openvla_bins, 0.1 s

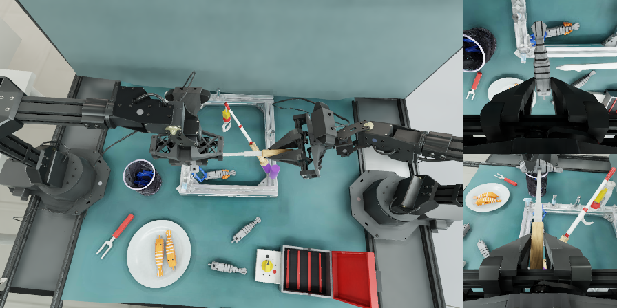R 101 -2 638, -91 19 36, -5 -93 36, 15. L -91 16 619, 1 36 93, 100 2 -2, 20. Camera 802, 1 -36 -93

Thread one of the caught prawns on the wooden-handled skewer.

128 128 128 128 128 128 0 128 128 128 128 128 128 13
